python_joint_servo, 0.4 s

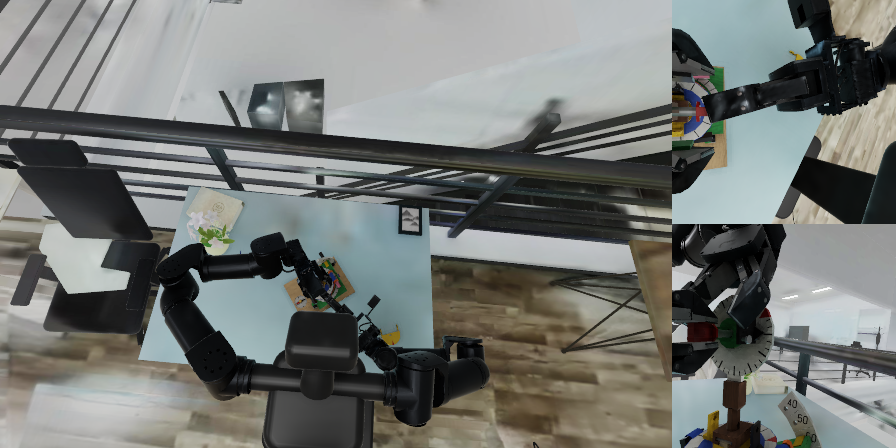R joints -19 -54 96 -131 -106 -41 12, 256 14 277, 64 77 0, 9 -7 -99, 18. L joints -68 48 -85 -126 10 16 -74, 269 31 292, -35 -35 -87, -55 83 -11, 68. Camera 72 -22 1427, 37 1 -93, 8 -100 2
right.servo_j([-0.327, -0.940, 1.681, -2.287, -1.843, -0.718, 0.209])
right.gripper.move(0.018)
left.servo_j([-1.179, 0.835, -1.476, -2.207, 0.173, 0.277, -1.291])
left.gripper.move(0.068)

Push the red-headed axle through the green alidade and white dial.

right.servo_j([-0.322, -0.938, 1.685, -2.309, -1.819, -0.740, 0.157])
right.gripper.move(0.000)
left.servo_j([-1.172, 0.839, -1.468, -2.180, 0.197, 0.240, -1.295])
left.gripper.move(0.027)
